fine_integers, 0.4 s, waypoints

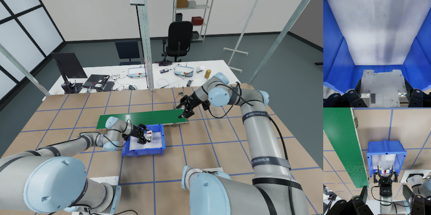R 382 -187 362, -2 62 -78, -100 -2 1, 72. L 346 15 134, 1 -69 -72, 100 0 1, 77. Camera -74 -61 971, 64 -3 -77, -7 -100 -2
38197,-18681,36238,-18517,18310,6587,7213,34566,1531,13431,17682,17728,-7072,7679

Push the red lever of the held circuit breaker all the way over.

39082,-23848,37472,-19426,19191,5314,8796,34351,1541,7211,17699,17714,-7102,3633
